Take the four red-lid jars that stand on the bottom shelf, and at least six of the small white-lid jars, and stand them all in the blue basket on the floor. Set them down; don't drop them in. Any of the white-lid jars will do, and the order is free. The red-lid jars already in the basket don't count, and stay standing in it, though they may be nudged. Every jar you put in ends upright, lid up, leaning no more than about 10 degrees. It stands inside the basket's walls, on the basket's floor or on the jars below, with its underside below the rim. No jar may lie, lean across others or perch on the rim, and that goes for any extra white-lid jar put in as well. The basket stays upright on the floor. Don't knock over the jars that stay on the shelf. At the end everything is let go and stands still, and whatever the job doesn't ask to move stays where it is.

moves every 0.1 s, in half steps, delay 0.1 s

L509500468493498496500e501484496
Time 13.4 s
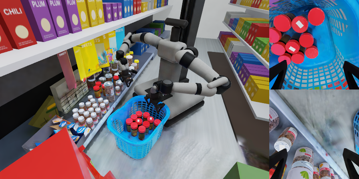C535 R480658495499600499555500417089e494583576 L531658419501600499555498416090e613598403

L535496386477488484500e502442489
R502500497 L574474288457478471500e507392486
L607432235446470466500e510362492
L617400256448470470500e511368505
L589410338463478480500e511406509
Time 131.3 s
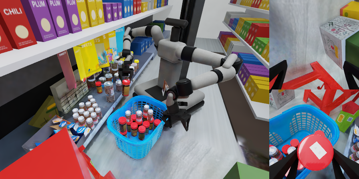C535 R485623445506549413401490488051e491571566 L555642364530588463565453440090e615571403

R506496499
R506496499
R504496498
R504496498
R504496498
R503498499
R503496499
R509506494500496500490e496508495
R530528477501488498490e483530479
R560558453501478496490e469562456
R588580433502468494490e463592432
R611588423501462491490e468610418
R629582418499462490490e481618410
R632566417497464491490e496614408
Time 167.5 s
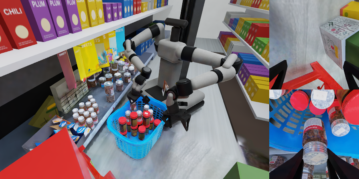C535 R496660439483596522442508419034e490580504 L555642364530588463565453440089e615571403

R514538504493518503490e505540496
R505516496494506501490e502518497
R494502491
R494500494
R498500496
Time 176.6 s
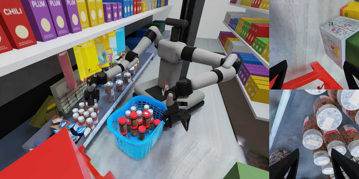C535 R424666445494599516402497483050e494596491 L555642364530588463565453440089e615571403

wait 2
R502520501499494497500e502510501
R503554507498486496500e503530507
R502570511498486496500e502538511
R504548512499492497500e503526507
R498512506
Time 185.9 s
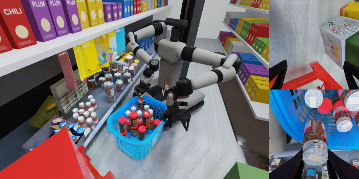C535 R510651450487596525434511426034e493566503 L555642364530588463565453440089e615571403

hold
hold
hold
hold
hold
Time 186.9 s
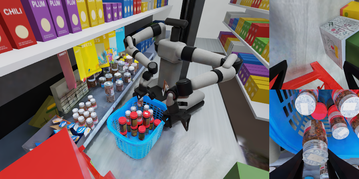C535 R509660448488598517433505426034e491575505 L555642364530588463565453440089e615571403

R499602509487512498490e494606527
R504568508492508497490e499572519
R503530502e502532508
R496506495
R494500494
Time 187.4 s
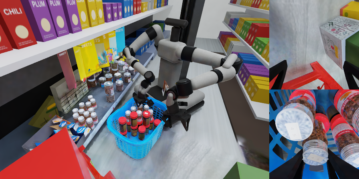C535 R509677450491599511428501431034e489593510 L555642364530588463565453440089e615571403

R496500495
R497500493
R497500493
R496500492
R496500492
R497500493
R499498494
R497498493
R497500493
R499500494
R497498493
R497498493499500502519
R497500493499500502519
R497498493499500502518
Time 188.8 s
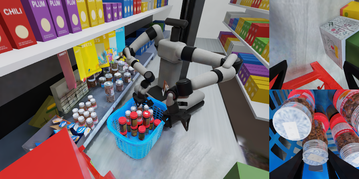C535 R508678450490599511428501431041e489593510 L555642364530588463565453440089e615571403

R496500495
R496500495
R498500496
R498500496
R498500496
R498500496
R499500494
R499500494
R498500496
R498500496
R499500494
R499500494
R498500496
R498500496
R499500494
R499498494
R498500496
R501472491e497484498
R508420488e496450492
R515402488e496438492
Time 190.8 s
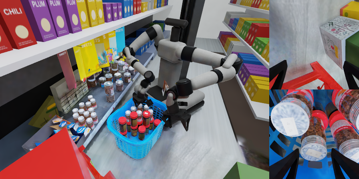C535 R508674450489599512427500431051e489592510 L555642364530588463565453440089e615571403

R509436487e499460494
R504486498
R505504503
R503504502
R503502502
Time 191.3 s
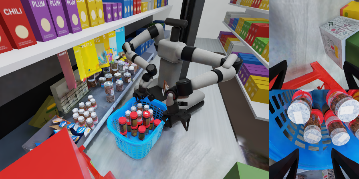C535 R509663448488599510428498431051e488584508 L555642364530588463565453440089e615571403

R503502502
R503504502
R503504502
R503504502
R503502502
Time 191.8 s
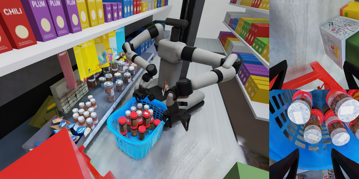C535 R509663448488599510428498431051e488584508 L555642364530588463565453440089e615571403

R503502502
hold
hold
hold
hold
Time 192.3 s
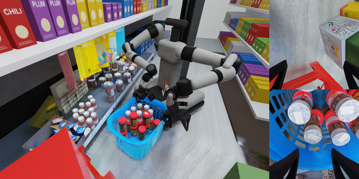C535 R509664448489599510428498431051e488584508 L555642364530588463565453440089e615571403

done
